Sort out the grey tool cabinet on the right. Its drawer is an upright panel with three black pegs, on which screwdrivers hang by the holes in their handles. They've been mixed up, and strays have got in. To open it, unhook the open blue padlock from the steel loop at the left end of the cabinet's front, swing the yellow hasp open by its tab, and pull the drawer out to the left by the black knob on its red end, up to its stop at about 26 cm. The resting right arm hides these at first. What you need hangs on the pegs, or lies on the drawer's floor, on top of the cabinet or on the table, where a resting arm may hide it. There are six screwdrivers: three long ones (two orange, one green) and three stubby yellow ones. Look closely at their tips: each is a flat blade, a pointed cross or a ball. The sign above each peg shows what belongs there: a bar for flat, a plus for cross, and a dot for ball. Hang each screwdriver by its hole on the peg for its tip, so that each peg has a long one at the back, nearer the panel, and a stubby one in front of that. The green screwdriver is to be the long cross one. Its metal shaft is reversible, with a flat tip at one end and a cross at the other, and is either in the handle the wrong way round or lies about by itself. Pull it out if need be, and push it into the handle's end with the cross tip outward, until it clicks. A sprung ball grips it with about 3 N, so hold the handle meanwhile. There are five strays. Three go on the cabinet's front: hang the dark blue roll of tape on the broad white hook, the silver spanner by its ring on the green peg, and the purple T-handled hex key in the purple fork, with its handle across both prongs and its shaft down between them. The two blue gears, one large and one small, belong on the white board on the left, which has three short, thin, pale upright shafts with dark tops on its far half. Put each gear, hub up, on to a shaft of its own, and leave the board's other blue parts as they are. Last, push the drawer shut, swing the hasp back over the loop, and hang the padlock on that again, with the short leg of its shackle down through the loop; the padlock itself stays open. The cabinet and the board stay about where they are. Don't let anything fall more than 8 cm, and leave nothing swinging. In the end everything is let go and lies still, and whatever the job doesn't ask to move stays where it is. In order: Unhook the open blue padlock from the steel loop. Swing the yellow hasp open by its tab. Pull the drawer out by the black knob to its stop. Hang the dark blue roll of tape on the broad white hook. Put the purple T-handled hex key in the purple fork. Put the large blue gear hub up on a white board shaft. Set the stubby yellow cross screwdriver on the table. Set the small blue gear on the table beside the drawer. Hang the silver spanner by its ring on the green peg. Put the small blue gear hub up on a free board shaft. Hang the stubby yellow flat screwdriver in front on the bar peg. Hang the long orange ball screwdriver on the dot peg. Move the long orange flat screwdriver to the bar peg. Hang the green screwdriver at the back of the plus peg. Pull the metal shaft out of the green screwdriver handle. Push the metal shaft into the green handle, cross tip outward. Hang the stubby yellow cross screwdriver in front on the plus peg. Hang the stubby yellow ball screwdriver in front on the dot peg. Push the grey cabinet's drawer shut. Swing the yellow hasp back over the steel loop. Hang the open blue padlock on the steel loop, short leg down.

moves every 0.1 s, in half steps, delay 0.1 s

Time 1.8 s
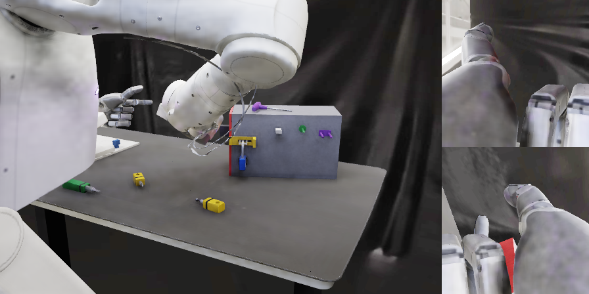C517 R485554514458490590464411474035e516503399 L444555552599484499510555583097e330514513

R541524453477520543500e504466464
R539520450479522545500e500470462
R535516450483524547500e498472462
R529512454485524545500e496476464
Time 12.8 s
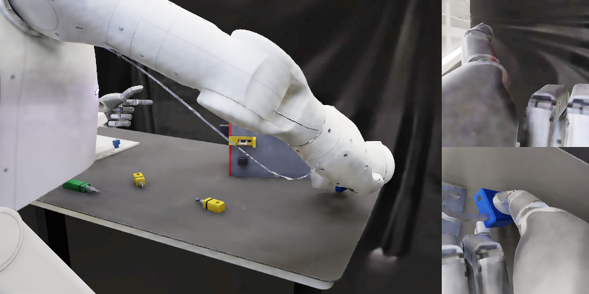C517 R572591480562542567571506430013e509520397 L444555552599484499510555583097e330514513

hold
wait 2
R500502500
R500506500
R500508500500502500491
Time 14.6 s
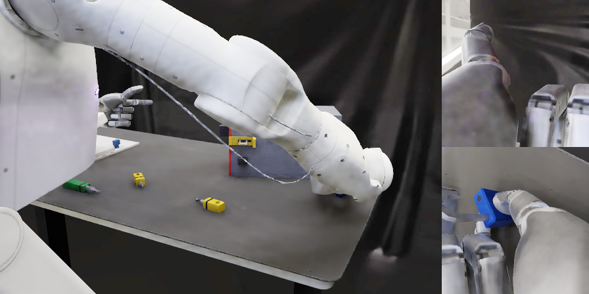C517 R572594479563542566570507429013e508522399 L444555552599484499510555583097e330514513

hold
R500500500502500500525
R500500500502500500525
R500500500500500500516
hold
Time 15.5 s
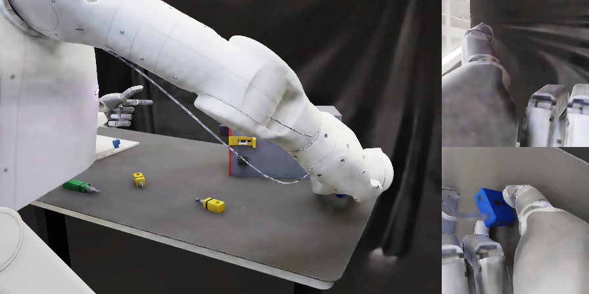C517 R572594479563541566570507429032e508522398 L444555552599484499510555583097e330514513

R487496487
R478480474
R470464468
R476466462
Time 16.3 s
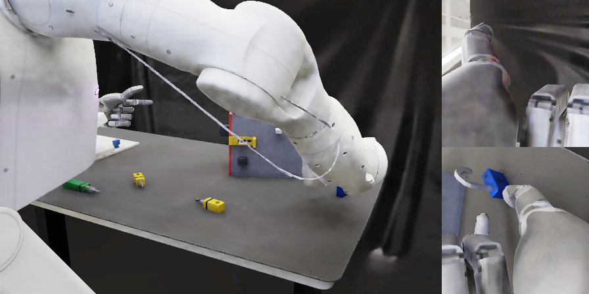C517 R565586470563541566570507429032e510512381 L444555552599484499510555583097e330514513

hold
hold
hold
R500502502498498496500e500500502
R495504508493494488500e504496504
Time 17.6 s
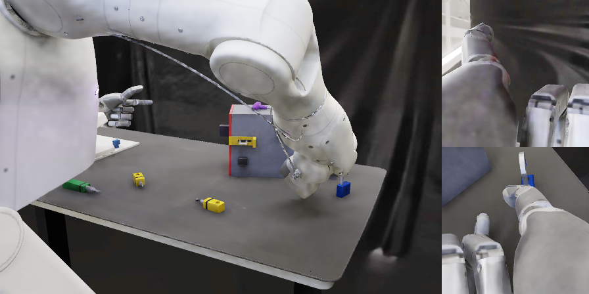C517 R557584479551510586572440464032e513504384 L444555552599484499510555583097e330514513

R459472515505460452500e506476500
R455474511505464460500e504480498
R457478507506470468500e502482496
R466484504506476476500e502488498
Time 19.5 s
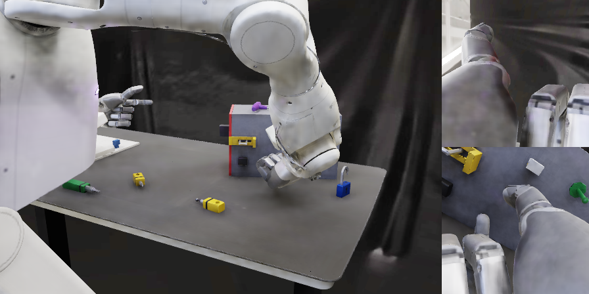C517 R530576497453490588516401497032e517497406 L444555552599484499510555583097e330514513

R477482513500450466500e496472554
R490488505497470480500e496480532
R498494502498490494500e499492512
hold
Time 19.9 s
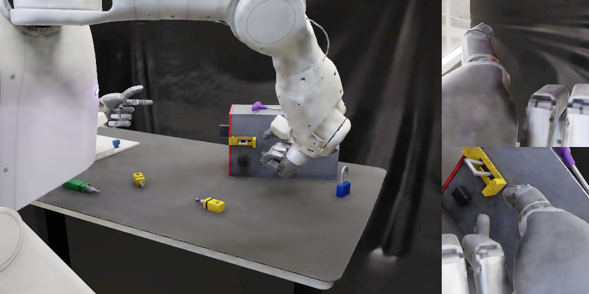C517 R527573499433500574500400500032e516493414 L444555552599484499510555583097e330514513

hold
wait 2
R491500509
R483500519
R483500521
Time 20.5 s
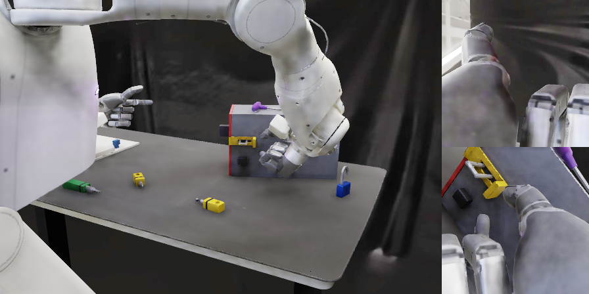C517 R525573501432500574500400500032e516492415 L444555552599484499510555583097e330514513

R487500515
R489500515
R487500517
R489500513
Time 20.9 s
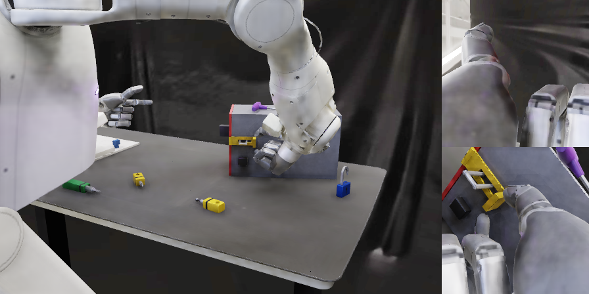C517 R522574504432500574500400500032e516492417 L444555552599484499510555583097e330514513

R493498508
R498500504500500498483
R500500502500500498483e497494510
R500500500500500500494e497494510
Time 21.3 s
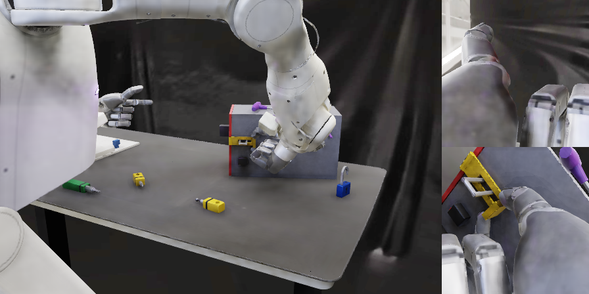C517 R521573505432500574500400499021e515492418 L444555552599484499510555583097e330514513

hold
hold
hold
R498502496500504500500
R499500492500510500500
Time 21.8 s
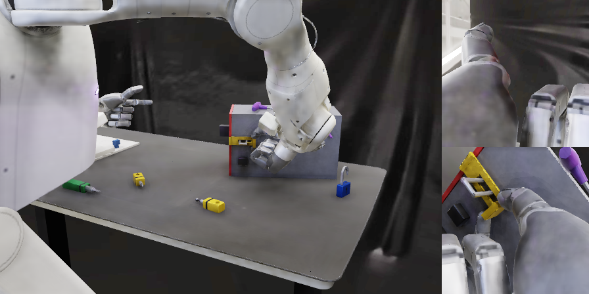C517 R521573505433499575500400499021e515490417 L444555552599484499510555583097e330514513

R497500486500520500500
R493502482500526500500
R491500479500528500500
R487500479500530500500
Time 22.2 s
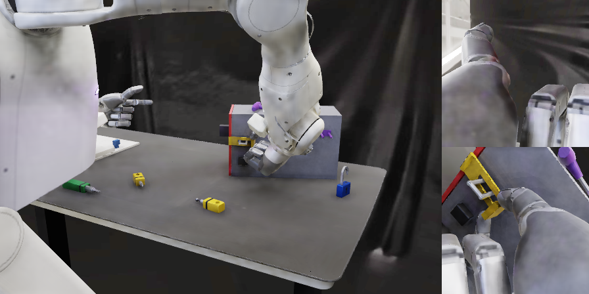C517 R519573502448499585500400499021e517488411 L444555552599484499510555583097e330514513

R485500479500532500500
R485500481500534500500
R485500483500532502500
R483500485500528502500
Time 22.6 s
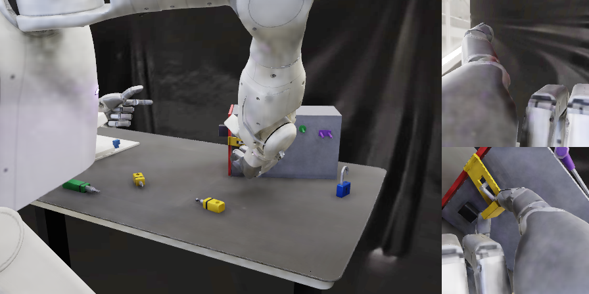C517 R516573498471499596500400499021e517486403 L444555552599484499510555583097e330514513

R485502487500522500500
R489502491500518500500
R494500496498510502515
R498500498498502502515
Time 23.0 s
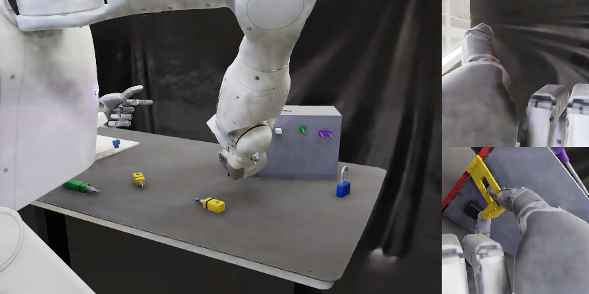C517 R514573496483499599500400499024e518487400 L444555552599484499510555583097e330514513

R500500500500500500506
R502502500
hold
hold
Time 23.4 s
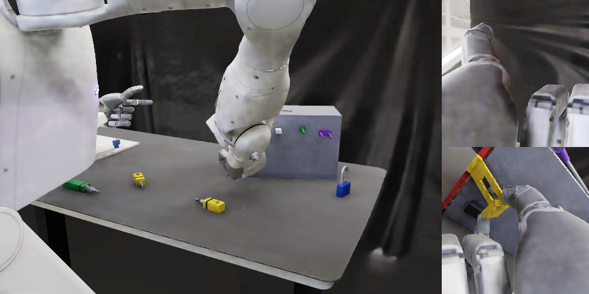C517 R514573496483500599500400500030e518487400 L444555552599484499510555583097e330514513

R508500507500498500500
R517500515
R517500515500498500500
R515498515
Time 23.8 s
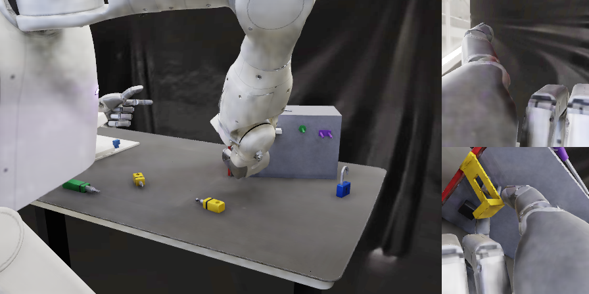C517 R516573498482500598500400500030e518487401 L444555552599484499510555583097e330514513

R517494515
R509482509
R502470504
R495472492500496500500
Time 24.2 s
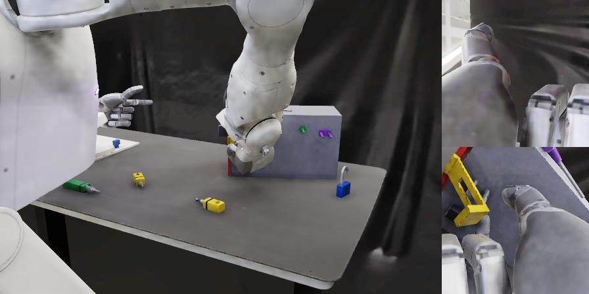C517 R518569501482500598500400500030e517485401 L444555552599484499510555583097e330514513

R487480483
R485492483500494500500
R485498487500492500500
R483500487500490500500
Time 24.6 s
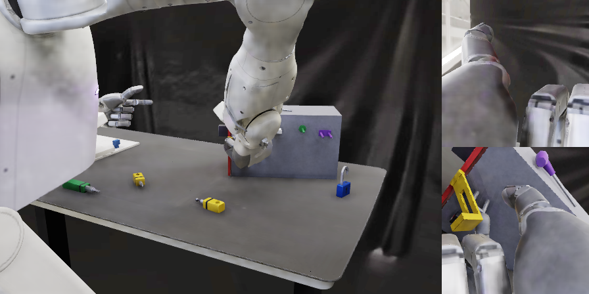C517 R515567498478500597500400500030e517484396 L444555552599484499510555583097e330514513

R481500487500490500500
R479500489500490500500
R477500490500490500500
R478500493500492500500
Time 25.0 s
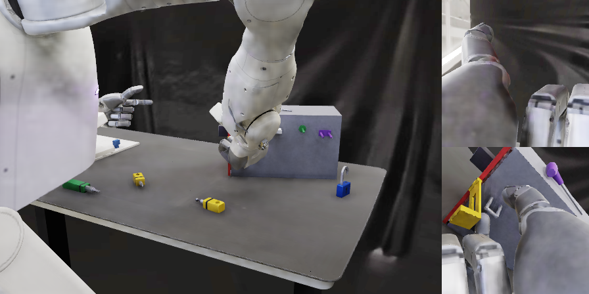C517 R510567495469500595500400500030e517484394 L444555552599484499510555583097e330514513

R482500495500492500500
R486500497500494500500
R488500499500496500500
R507480488500498500505
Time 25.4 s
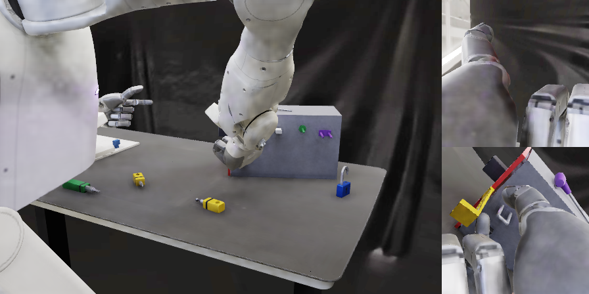C517 R507567494466500594500400500030e517484392 L444555552599484499510555583097e330514513

R523462479500498500505
R532456466
R531454458
R518474475
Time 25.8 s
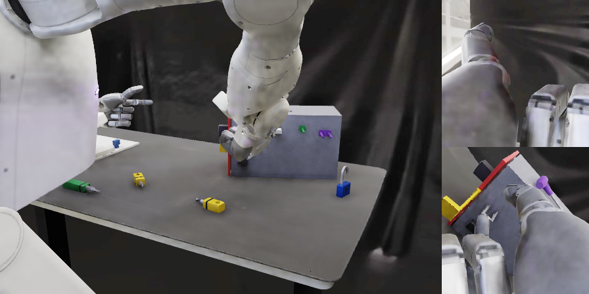C517 R512558487464500593500400500034e514485380 L444555552599484499510555583097e330514513

R506492496
hold
hold
L512504493502502504500e508500503
L544516475503510512500e529500510
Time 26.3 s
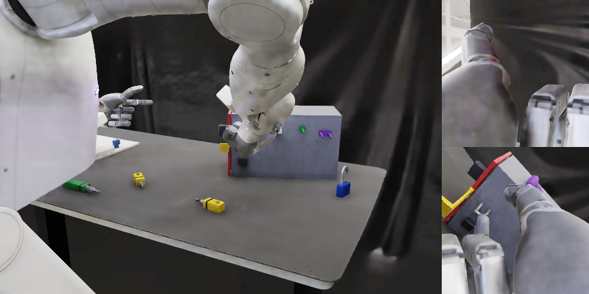C517 R513557487464499593500400499034e512489374 L444556552599485498510554583097e333514513

L581528453507520522500e555498518
L606534435514528533500e579494521
L617536425521530539500e597484520
L619534428531528542500e611474517
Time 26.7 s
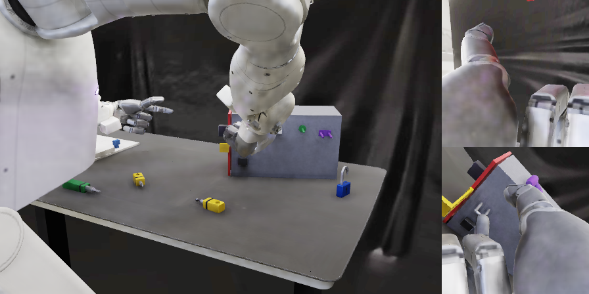C517 R513557487464499593500400499034e512489374 L462562541598506482513550586097e344513516

L610526437539524543500e616466510
L600512448544518539500e612460501
L585500463544514531500e603456493
L568490476541510523500e585458487
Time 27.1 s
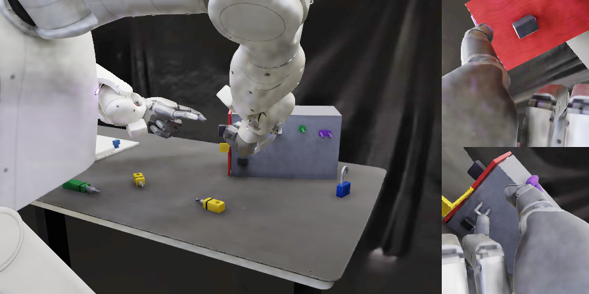C517 R513557487464499593500400499034e512489374 L486567529586545476515524596097e368505517

L549486485533506516500e563468488
L528488494519502509500e537480490
L510494499508500503500e514492497
hold
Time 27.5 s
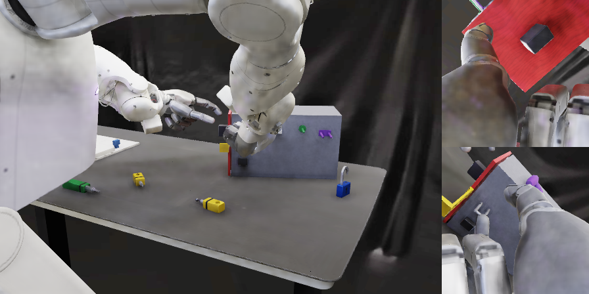C517 R513557487464499593500400499034e512489374 L493565527582555482516509598097e378500516

hold
hold
hold
L510506497500500500460
L520514495500500500460
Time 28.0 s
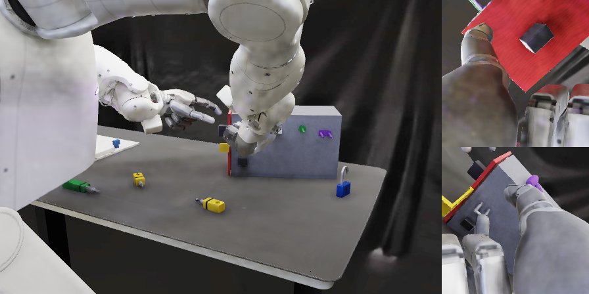C517 R513557487464499593500400499034e512489374 L494566527582555483515508598072e380500515

L524516494498500500471
L516510495498500500486
L514510495
L518514497e509528487
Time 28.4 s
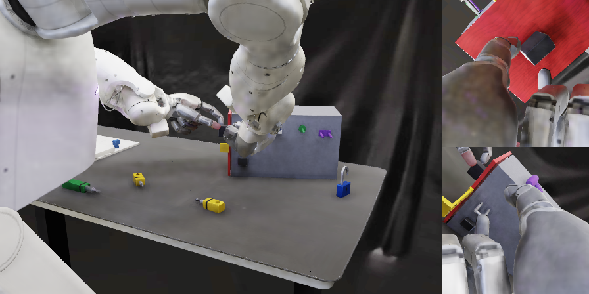C517 R513557487464499593500400499034e512489374 L498568526582555482516509598040e383504513

L514512495e505528488
L508510497
L506504498500500500468
L502502498500500500468
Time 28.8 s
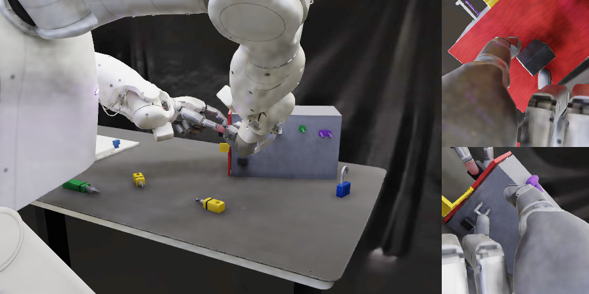C517 R513557487464499593500400499034e512489374 L500570526582555482516509598029e384507511

L500500498500500500494
L500500500500500500494
L500500500500500500494
L494500500
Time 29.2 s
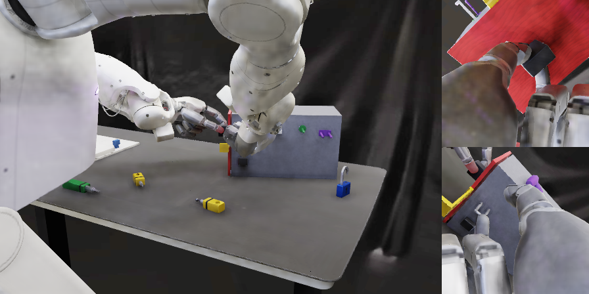C517 R513557487464499593500400499034e512489374 L500570526582555482515509598017e384507511

L486500501
L478500501
L474500502
L482500503e475510508
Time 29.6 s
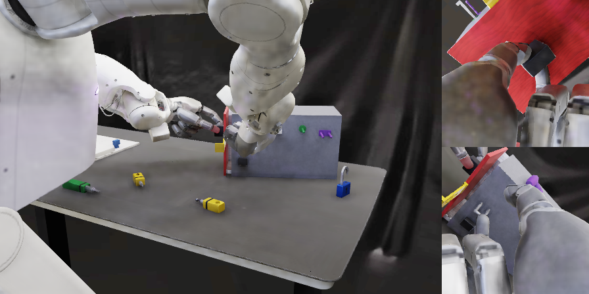C517 R513557487464499593500400499034e512489374 L496570526582555482515509598017e381507513

L482500501e473512508
L474502502
L472500504
L472500502
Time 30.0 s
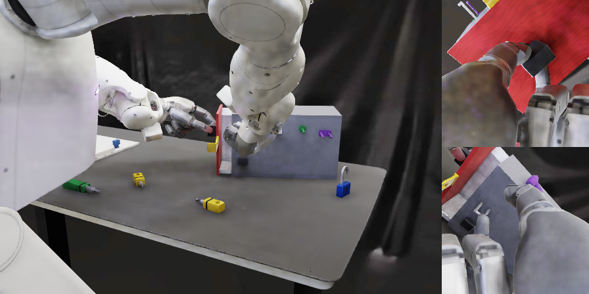C517 R513557487464499593500400499034e512489374 L492570526582555482516509598017e376507515

L482500501
L482500503
L476500502e470508506
L472500502e466510506
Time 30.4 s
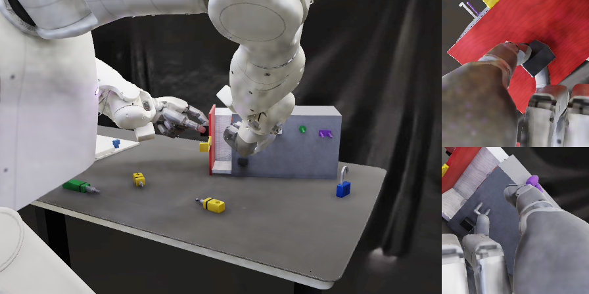C517 R513557487464499593500400499034e512489374 L487570526582555482516509598017e372506516

L470502504
L472500502
L476500502
L476500504
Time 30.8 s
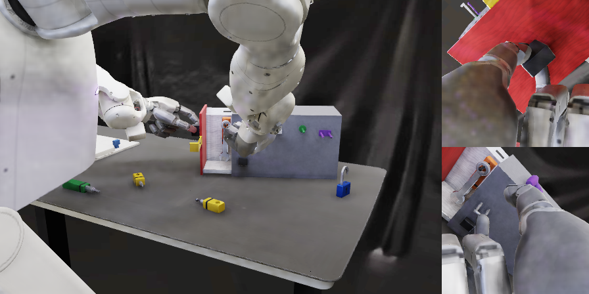C517 R513557487464499593500400499034e512489374 L481570527582555482516509598017e365507518

L474500502
L472500502e466510502
L472500504e464512502
L472500504
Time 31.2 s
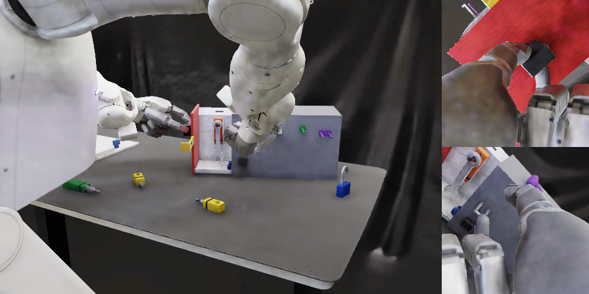C517 R513557487464499593500400499034e512489374 L475570527582555482516509598017e359507519

L476500502
L476500502
L474500502
L472500504e466510498
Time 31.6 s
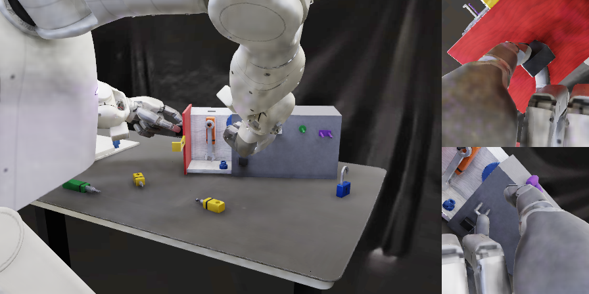C517 R513557487464499593500400499034e512489374 L470570528582555482516509598017e354507519

L472500504e462512496
L472500502
L476500502
L476500504
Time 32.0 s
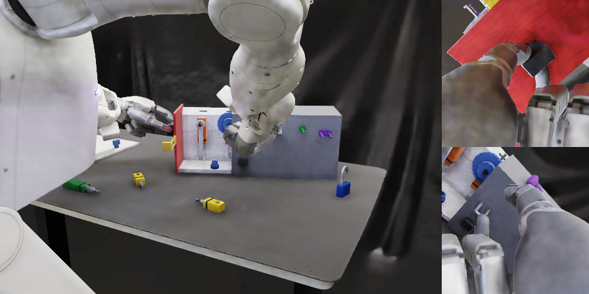C517 R513557487464499593500400499034e512489374 L464570528582555482516509598017e347508519

L474500504
L472500504
L472500504e464510492
L472500504e463512490
